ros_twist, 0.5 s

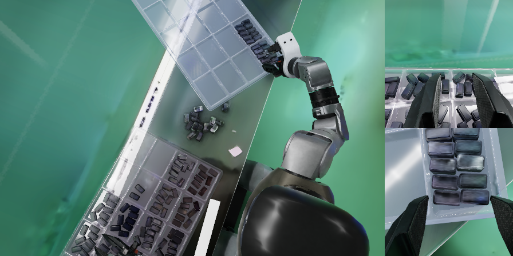R 82 -452 33, 46 -34 -82, -68 -73 -8, 59. L 331 188 120, 94 -17 -30, -16 -99 4, 29. Camera 169 2 881, 8 -20 -98, -93 -36 0

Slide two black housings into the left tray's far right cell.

right_twist: {linear: {x: -0.001, y: -0.003, z: 0.009}, angular: {x: 0.00, y: 0.00, z: -0.01}}
right_gripper: {position: 0.046}
left_twist: {linear: {x: 0.000, y: 0.000, z: 0.000}, angular: {x: 0.00, y: 0.00, z: 0.00}}
left_gripper: {position: 0.028}
